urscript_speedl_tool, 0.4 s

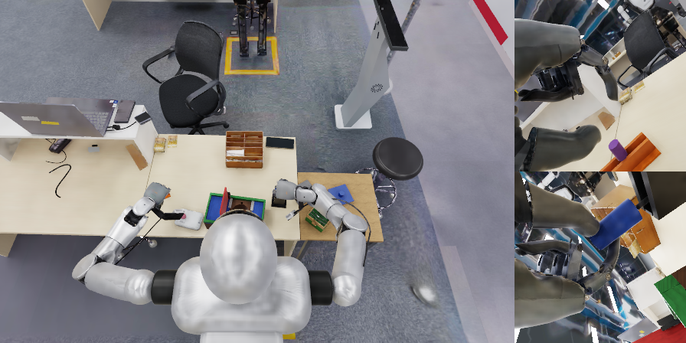R 113 1281 605, -7 68 73, -100 -5 -5, 18, tips 38 138 84, 42 166 117, 15 109 55, -1 115 59, -24 114 57. L -419 1236 550, -26 90 36, -47 21 -86, 36, tips 42 -118 95, 44 -152 129, 17 -105 64, 1 -110 63, -23 -110 63. Camera 1402, 0 88 48, 100 0 0

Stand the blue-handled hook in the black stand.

speedl(in_tool([0.004, 0.000, 0.004, 0.00, 0.00, 0.00]), a=5) # right
rq_move(255) # right
set_thumb([0.000, 0.000, 0.000]) # right
set_index([0.000, 0.000, 0.000]) # right
set_middle([0.000, 0.000, 0.000]) # right
set_ring([0.000, 0.000, 0.000]) # right
set_little([0.000, 0.000, 0.000]) # right
speedl(in_tool([0.000, 0.000, 0.000, 0.00, 0.00, 0.00]), a=5) # left
rq_move(144) # left
set_thumb([0.000, 0.000, 0.000]) # left
set_index([0.000, 0.000, 0.000]) # left
set_middle([0.000, 0.000, 0.000]) # left
set_ring([0.000, 0.000, 0.000]) # left
set_little([0.000, 0.000, 0.000]) # left
